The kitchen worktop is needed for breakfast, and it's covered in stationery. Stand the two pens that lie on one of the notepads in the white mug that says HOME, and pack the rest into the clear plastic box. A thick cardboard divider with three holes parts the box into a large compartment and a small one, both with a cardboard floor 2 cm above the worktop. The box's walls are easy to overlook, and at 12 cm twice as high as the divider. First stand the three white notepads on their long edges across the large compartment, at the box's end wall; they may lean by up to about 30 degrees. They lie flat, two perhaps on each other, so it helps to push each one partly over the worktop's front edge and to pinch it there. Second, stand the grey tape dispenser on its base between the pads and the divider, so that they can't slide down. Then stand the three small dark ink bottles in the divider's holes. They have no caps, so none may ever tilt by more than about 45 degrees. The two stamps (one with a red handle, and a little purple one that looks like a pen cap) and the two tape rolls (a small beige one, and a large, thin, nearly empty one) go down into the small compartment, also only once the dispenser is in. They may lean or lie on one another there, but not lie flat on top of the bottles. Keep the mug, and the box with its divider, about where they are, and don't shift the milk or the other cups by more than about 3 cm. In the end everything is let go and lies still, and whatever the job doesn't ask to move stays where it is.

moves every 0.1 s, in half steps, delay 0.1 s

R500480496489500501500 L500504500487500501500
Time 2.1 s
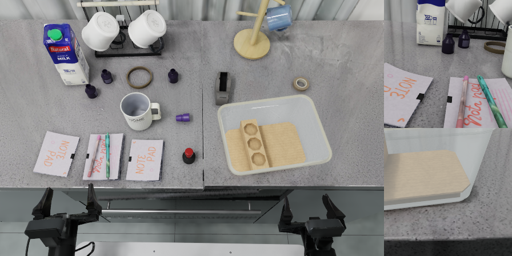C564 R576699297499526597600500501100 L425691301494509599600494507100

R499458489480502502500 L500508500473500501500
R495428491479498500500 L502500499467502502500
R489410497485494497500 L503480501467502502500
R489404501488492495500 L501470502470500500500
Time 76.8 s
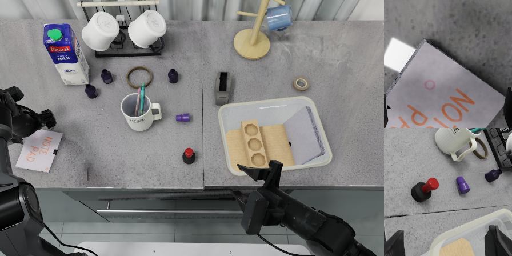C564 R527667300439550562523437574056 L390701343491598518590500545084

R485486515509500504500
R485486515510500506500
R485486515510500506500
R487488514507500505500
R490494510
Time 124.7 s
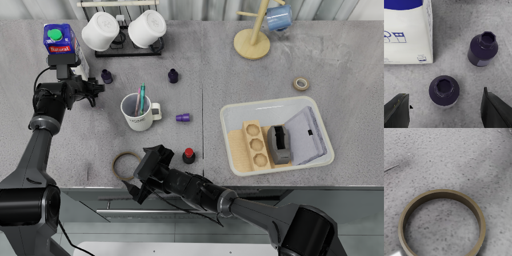C564 R462702319425549544550499587099 L423690378495576564600500507051

hold
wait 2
R485514506
R470528512
R460538518
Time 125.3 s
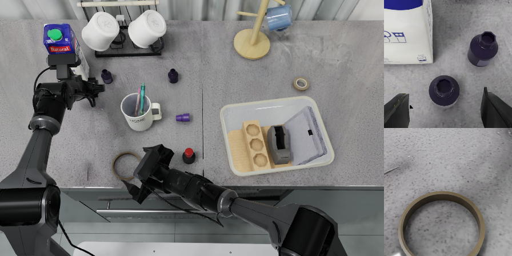C564 R462702319424549544550499587099 L423690378495576564600500507051

R458546519
R462544519
R465538520
R476524514
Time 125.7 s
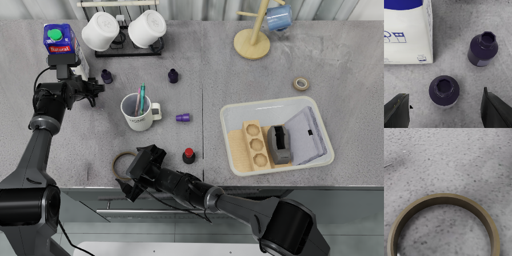C564 R456709322425549544550499587099 L423690378495576564600500507051

R486510508
R493500504
R494496501500500500495
R494496501500500500495
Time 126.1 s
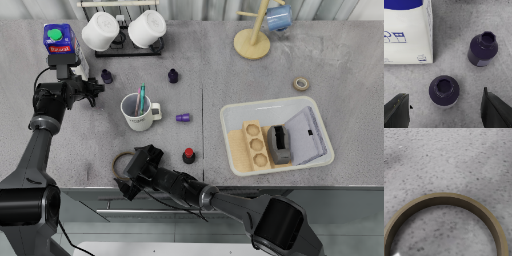C564 R454711323425550544550499587099 L423690378495576564600500507051

R494498501500500500492
R498502501500500500492
R500504500499500498492
R500504500499500498492
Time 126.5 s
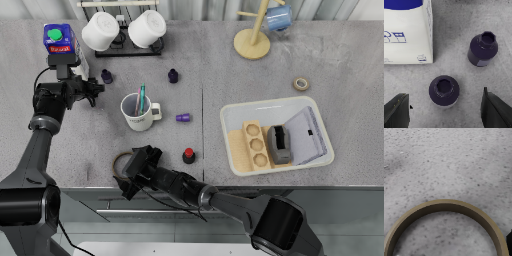C564 R453711323425549544550500587088 L423690378495576564600500507051

R500502500499500498492
R502502499499500498494
hold
hold
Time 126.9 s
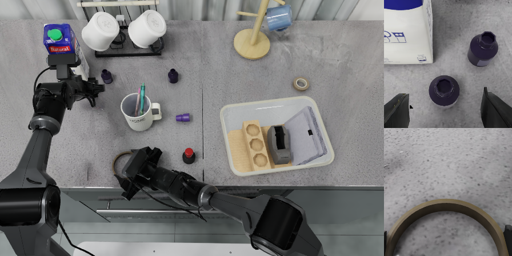C564 R453711323425549544550499587079 L423690378495576564600500507051

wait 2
R502502499500500500495
R502502499500500500495
R500502500500500500495
R500502500500500500506
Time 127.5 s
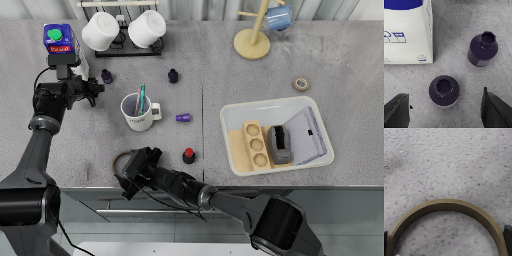C564 R453711323425549544550499587079 L423690378495576564600500507051

hold
R502490499499500498500
R503478498498500497500
R503462498
R500444500501500502500
R497448502503500505500
R495460503504500507500
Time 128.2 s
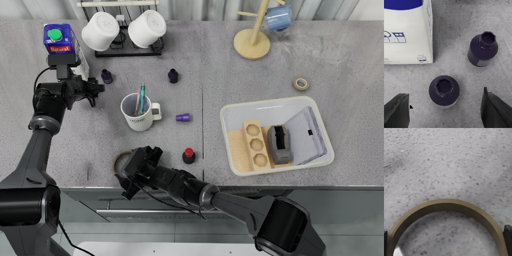C564 R454708323426552543550499587078 L423690378495576564600500507051

R497474502503500505500
R497482502
R497482502
R497480502
R497482502
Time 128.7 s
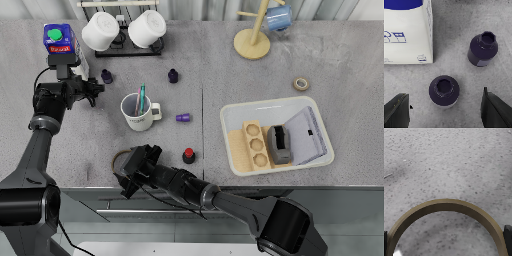C564 R454706323426551543550499587078 L423690378495576564600500507051

R497486502
R498492501
hold
hold
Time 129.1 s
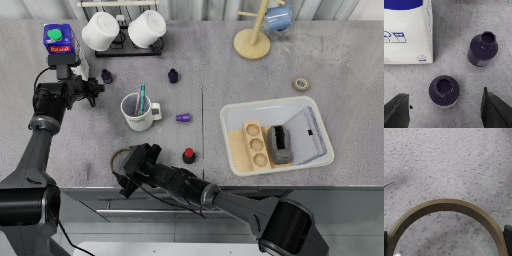C564 R453704323425550544550499587078 L423690378495576564600500507051

hold
R520490507489508501500
R541482512478516501500
R564468517466524505500
R584466527460532506500
R595466530457536508500
